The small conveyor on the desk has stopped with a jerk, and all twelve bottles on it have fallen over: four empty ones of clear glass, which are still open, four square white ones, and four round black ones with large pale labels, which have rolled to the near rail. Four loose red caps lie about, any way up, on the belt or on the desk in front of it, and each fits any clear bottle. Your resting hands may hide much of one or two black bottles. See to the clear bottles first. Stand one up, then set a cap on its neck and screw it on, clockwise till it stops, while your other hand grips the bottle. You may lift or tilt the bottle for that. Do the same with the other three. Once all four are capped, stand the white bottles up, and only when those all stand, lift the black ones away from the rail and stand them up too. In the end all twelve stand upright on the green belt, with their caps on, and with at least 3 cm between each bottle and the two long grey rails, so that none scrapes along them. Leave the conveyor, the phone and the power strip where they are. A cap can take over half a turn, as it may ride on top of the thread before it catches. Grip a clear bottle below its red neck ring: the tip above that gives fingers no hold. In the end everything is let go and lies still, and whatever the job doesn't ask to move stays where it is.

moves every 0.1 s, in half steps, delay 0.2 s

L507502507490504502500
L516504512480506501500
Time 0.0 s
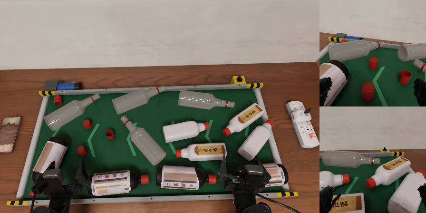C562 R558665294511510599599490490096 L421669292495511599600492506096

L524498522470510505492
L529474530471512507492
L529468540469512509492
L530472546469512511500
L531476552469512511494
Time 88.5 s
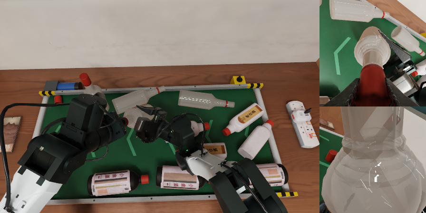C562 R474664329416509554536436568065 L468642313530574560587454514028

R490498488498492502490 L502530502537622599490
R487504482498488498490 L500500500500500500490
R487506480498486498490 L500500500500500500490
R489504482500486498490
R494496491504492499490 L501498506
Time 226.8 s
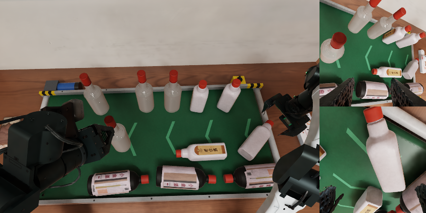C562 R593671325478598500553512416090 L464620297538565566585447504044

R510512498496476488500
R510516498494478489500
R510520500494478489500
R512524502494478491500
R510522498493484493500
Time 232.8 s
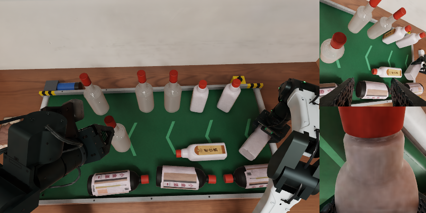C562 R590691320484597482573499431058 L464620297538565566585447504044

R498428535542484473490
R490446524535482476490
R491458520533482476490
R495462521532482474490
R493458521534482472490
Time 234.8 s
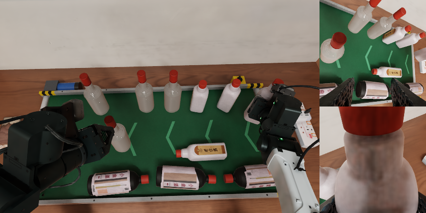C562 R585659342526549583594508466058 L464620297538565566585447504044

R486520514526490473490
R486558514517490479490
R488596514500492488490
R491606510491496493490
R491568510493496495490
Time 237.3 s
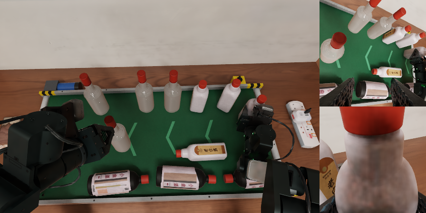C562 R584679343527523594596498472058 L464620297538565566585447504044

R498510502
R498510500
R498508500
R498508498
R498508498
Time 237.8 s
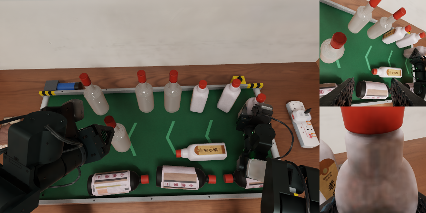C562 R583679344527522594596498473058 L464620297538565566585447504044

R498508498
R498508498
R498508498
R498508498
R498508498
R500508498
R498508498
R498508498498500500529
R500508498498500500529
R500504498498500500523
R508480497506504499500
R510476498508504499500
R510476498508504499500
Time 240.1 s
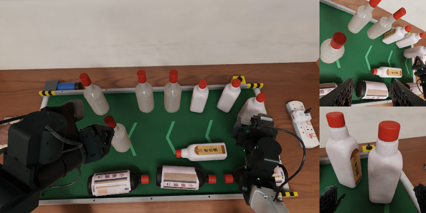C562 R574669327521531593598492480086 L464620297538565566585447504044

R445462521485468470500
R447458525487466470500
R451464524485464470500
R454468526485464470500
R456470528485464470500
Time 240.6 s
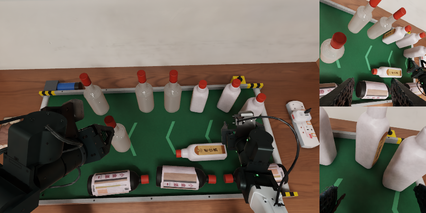C562 R563672326510549587597475503086 L464620297538565566585447504044

R460478527481462473500
R462484525479462473500
R463482522479462473500
R463482520481462473500
R466482518481462473500
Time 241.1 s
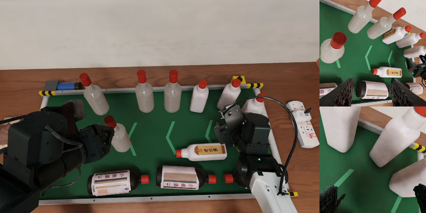C562 R555670328500563577588463530086 L464620297538565566585447504044

R468482513479462473500
R467482510479462473500
R469480507481462473500
R470482501479464473500
R473484498479466473500
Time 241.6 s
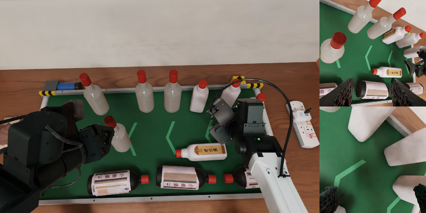C562 R549669327495578562571459557086 L464620297538565566585447504044

R477486496479466471500
R480488491479468471500
R482490487479468471505
R483492485479468471505
R483496483477468469500
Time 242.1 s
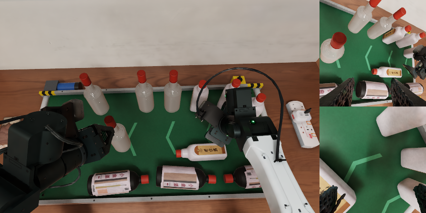C562 R543668322495590544550464579087 L464620297538565566585447504044

R485500482477468469500
R485504480477468469500
R486508478477468469500
R486512478477468471500
R488514480477470471500
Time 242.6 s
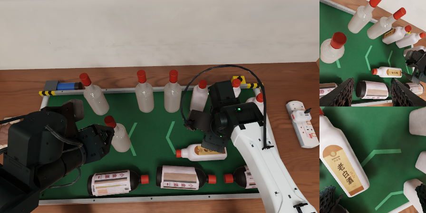C562 R538668314503597524525476594090 L464620297538565566585447504044

R494510491486478478500
R495510497488482480500
R497512494489484482500
R495514495487484482500
R495514497489486486500
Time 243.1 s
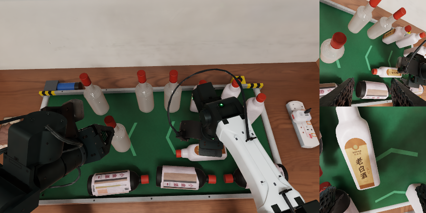C562 R535671308513598512507487599090 L464620297538565566585447504044

R496512501492488487500
R498510498492488487500
R498512498490488488500
R496512499490488488500
R499508504494490489500
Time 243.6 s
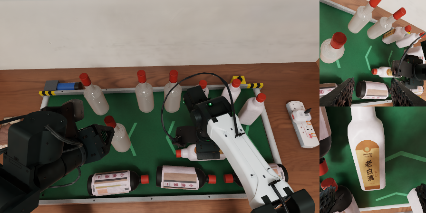C562 R534674306519598505498495600090 L464620297538565566585447504044

R499504506497494492500
R501500508499496494500
R501500508499498494500
R501500508499498494500
R501500508
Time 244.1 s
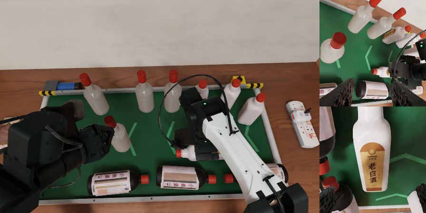C562 R533675305521598503494498600090 L464620297538565566585447504044

R501500506
hold
hold
hold
hold
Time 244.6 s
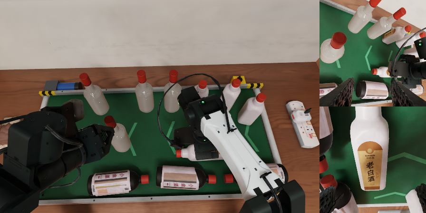C562 R534675306524597503494499600090 L464620297538565566585447504044

hold
R516522499
R534544498
R547568490
R552568485
R540544487
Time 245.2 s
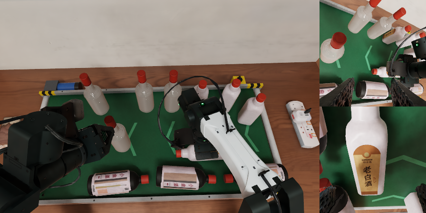C562 R535680307524597503492498600090 L464620297538565566585447504044

R529534489
R521534494
R521534492
R521532490
R519524491
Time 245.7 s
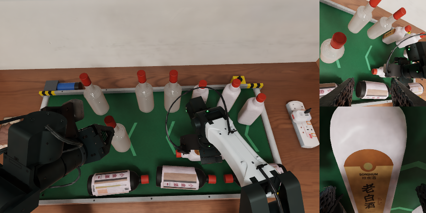C562 R540691306524597503491499600090 L464620297538565566585447504044

R519522491
R517522491
R519526491
R519526491
R519528491
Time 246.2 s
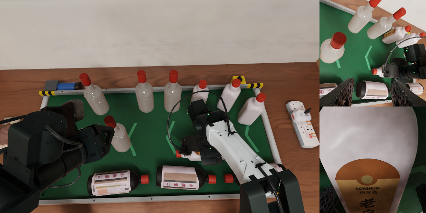C562 R541694306524597504491498600090 L464620297538565566585447504044

R516526489496504499500
R516522489496504499500
R514516489
R514514489
R514512489
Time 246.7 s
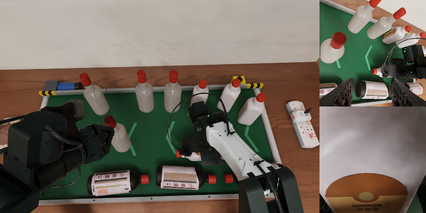C562 R541697306524597504491498600090 L464620297538565566585447504044

R514512489
R511508492
R506504497
hold
hold
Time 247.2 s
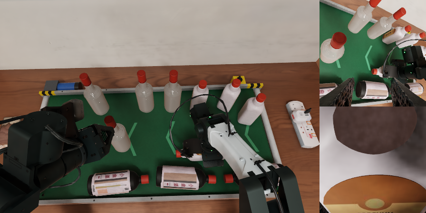C562 R543698305524597502492500600090 L464620297538565566585447504044

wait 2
R500500500500502500460
R500500500500500500460
R500500500500500500460
R500500498500500500460
R500500500500500500460
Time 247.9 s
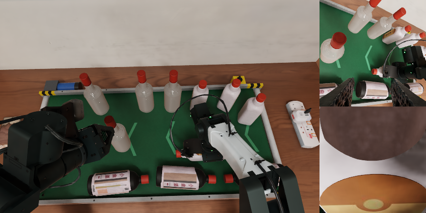C562 R543698305524597502493500600055 L464620297538565566585447504044

R500500500500500500460
R502468498
R502438498
R487408508506504511490
R467388536520506525490
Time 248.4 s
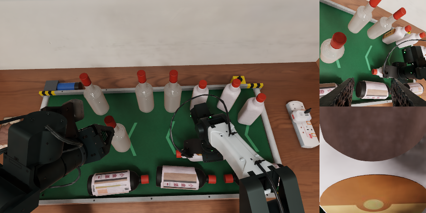C562 R543698303525597499493503600055 L464620297538565566585447504044

R449396545527510540490
R436412541528512548490
R429432534523512555490
R424440531522514557490
R421438536524514559490
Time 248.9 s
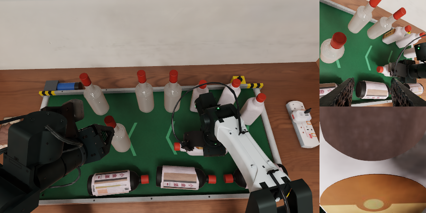C562 R540686306513599502497498600055 L464620297538565566585447504044

R417434536524514561490
R418434534523514563490
R420438530519514564490
R421442523514514562490
R418444518513512563490
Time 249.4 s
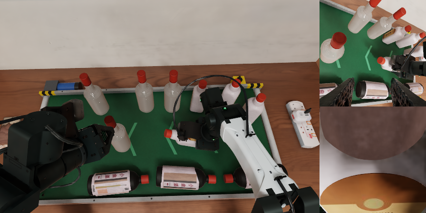C562 R529682313483598513507488599055 L464620297538565566585447504044

R418440518513510565490
R420436517513510567490
R424432517511510567490
R423428515509508567490
R425426514507506568490
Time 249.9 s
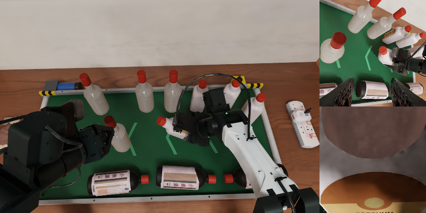C562 R518680320456587525520483596055 L464620297538565566585447504044

R427424514507504568490
R429424510505502568490
R430426506503498568490
R434432503499496567490
R437440500495494566490
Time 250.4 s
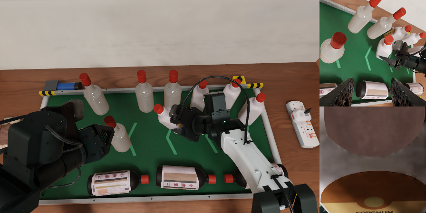C562 R508676327433564537533481593055 L464620297538565566585447504044

R441460500490492564490
R447480497486490561490
R458520489480488548490
R465546484478486538490
R472562480480486524490
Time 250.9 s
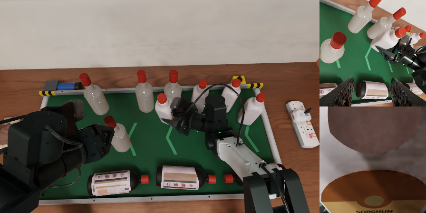C562 R500670334417532545542484589055 L464620297538565566585447504044

R476558480482486515490
R479528481491488510490
R479510485497488509490
R480504487501488508490
R480500487501488508490
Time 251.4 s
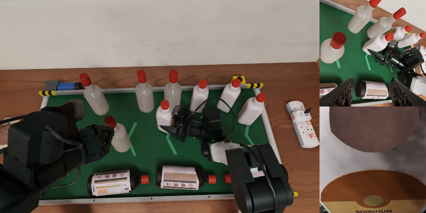C562 R499685334413527542543497590055 L464620297538565566585447504044

R479504485499488506490
R480500487501488506490
R480500489503488506490
R480494487503488506490
R480492487503488508490
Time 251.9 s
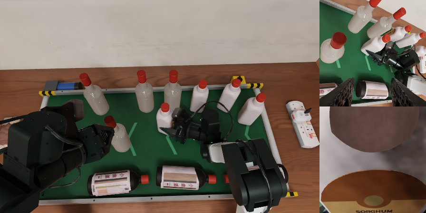C562 R499690334413527542543497590055 L464620297538565566585447504044

R480496487503488506490
R480500487501488506490
R482506487499490504490
R482508487497490505490
R482506489497490505490
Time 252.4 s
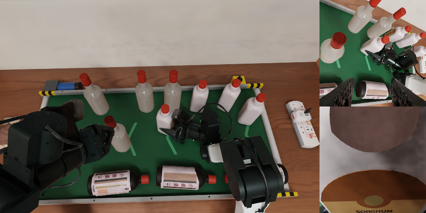C562 R499690334412525542542495591055 L464620297538565566585447504044

R482506489496492503490
R484506488494492503490
R484506488494492503490
R484508488494492503490
R484506488496492503490
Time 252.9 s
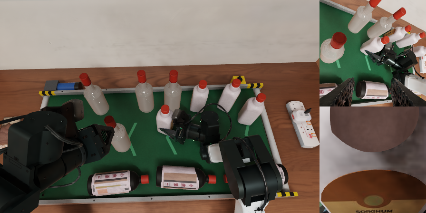C562 R499690334412524541541495591055 L464620297538565566585447504044

R486506488496494501490
R488506490496494501490
R488506490
R490506491
R493506493
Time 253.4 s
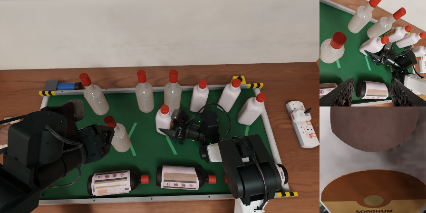C562 R498690333411523539539496592055 L464620297538565566585447504044

R493506495
R495506495
R497506496
R499506496
R499506496
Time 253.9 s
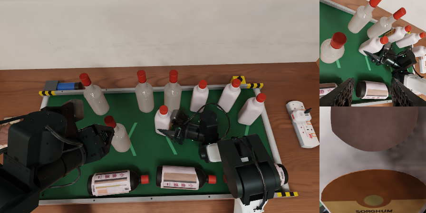C562 R497690333410523538538496592055 L464620297538565566585447504044

R507502503
R516500510498502498490
R516498510500502500532
R516498510500504500532
R518498511502504500525
R516484513506506501500
R517478515508506501500
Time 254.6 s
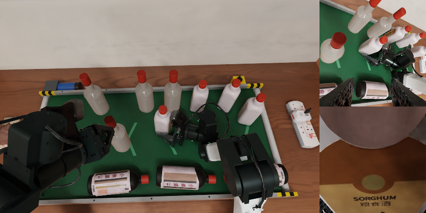C562 R497693332410525535536500593085 L464620297538565566585447504044

R517478515508506501500
R533464505508504501500 L502510498497508507505
R554450497508504501500 L505522495494518511505
R570434484508504501500 L509530492493526517508
R569420478514500500500 L511534492493532519506
R561424476516496499500 L509532492495532517500
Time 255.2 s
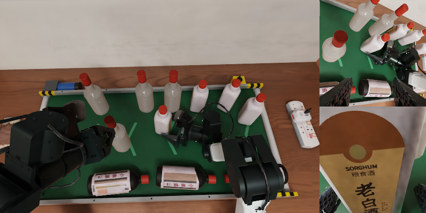C562 R502692331411527537539504592085 L464621297538568563587450502049

R558430470517496491500 L509536490493536519506
R559438462513496484500 L510546488490542524506
R555440462520494474500 L512554488488546526508
R550440471529492467500 L512554490488548526505
R546442482532490458500 L510552488490550524507
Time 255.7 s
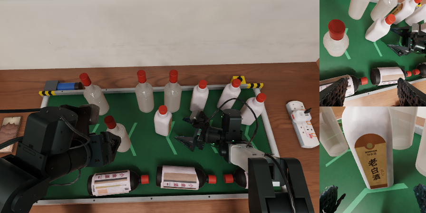C562 R515684324413534535541512591085 L465628295540577551591462486060

R549448488533488452500 L508552488490550524506
R553454491534486446500 L510550486490552524508
R557464490531486442500 L510552484490552524506
R559468488527484441500 L510552486490552524508
R562470486520484440500 L508550487489552522506
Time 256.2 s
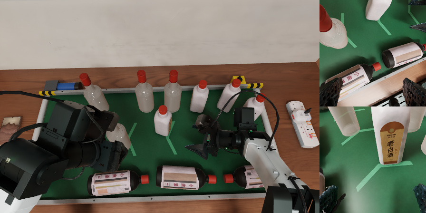C562 R523678314420554526536508593085 L467638293538587532589475462072

R566472485518482440500 L506552487488552522508
R570474482514482441500 L508552487489554522505
R571476478513480443500 L506552487489554522507
R573476476509480444500 L504552485488552522506
R575478473507480444505 L500554486486552525508
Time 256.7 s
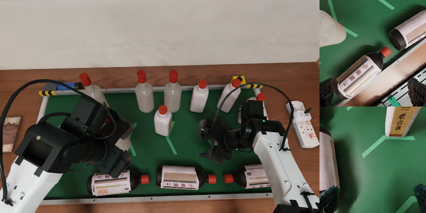C562 R532675307438577517526500597085 L468648291530594514578484439084

R577476473505480442505 L496554488488552524506
R576478469503480443500 L494552491488552524505
R576476469503478443500 L492552489488552526500
R578478467501478443500 L492554489486552527500
R580478468499478443500 L490554489486550527500
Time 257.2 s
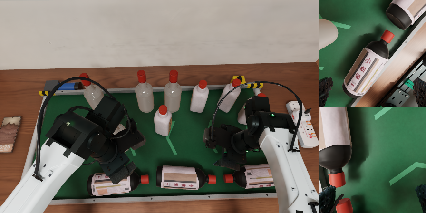C562 R543673298463593505514501599090 L468657289518598497557487419094

R582478468497478444505 L488552490486550527500
R580478470497476444505 L486552488484550527500
R581480472497476444500 L486552490484550527500
R575482475497476446500 L485548492484546525500
R560482484499480456500 L487536494487534518500
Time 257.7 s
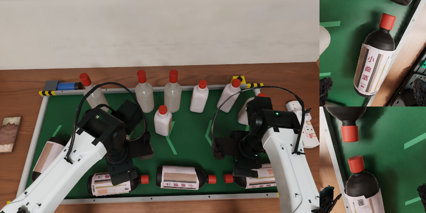C562 R555673291492599493503507600094 L469666288501599487532488406094

R552486485498482462500 L487530494490528516500
R548492486496484466500 L489524494492522513500
R544494485495484468500 L490524491490520514500
R538496484493486471500 L491524493490518512500
R527494489496488478500 L490518491491512510500
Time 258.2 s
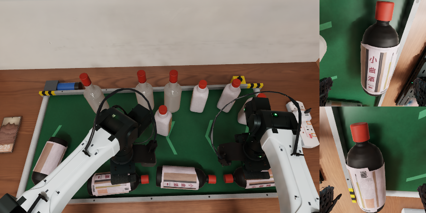C562 R564673288514598490496511599094 L468671288489598483515485402094

R525496492497490480500 L492514491493508507500
R525498492497490480500 L492512491493506505500
R525502492497488480500 L494512491493504505500
R525502494497488480500 L494512491493504505500
R524500496497490482500 L494512491493502505500
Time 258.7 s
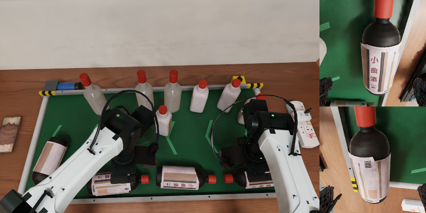C562 R568673287524596487494515599094 L468672288486597483510484402094

R518496497497490484500 L495510493495502505500
R514496498498492488500 L497506494
R510496498498492490500
R510496498499494492500
R508498497499494492500
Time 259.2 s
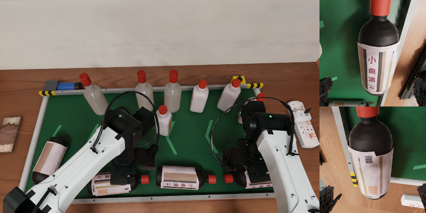C562 R570674286530595487493516598094 L467674287483597480509481402094

R508498497499494492500
R506498499499494494500
R506496501
R504496499
hold
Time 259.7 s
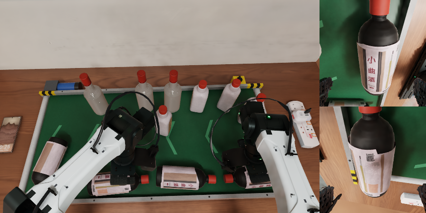C562 R571674286532594486491518598094 L467674287483597480509481402094

hold
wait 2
R503520495502502500500 L495518495
R509544490502504500500 L490536489
R513560484 L488546486
R517564481 L488542486504502497500
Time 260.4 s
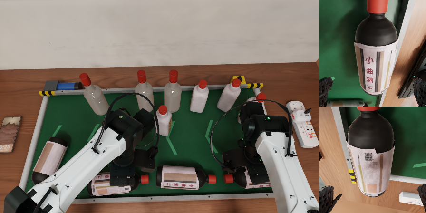C562 R572676286534593488490516598094 L466676286482596478509480403094

R521562482 L488538490505502495500
R524556484 L489530496507500495500
R520538487 L494516501507500495500
R518532487 L496514501507500495500
R516532489 L496514503509500494500
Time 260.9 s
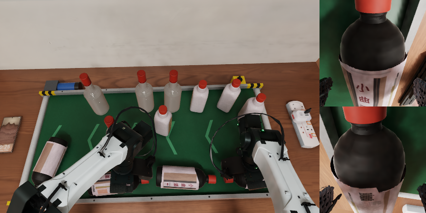C562 R574689284534593488490516598094 L463688282480595476509477403094

R516534489 L496516501507500495500
R514528489494504501500 L499508504507500495500
R511520490494504501500 L499502506507500495500
R509514490494504501500 L501502506509500494500
R507510493494504501500 L501504506507500495500
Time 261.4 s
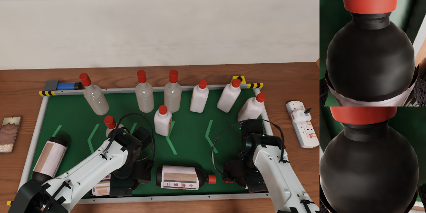C562 R576694283534594489490515598094 L462694281480595476509477403094

R507510493494504501500 L499504506507500495500
R507510495496504501500 L501504508507500493500
R507510495496504501500 L501502506507500495500
R505508495 L501496508507500495500
R503504495 L504492510507498495500
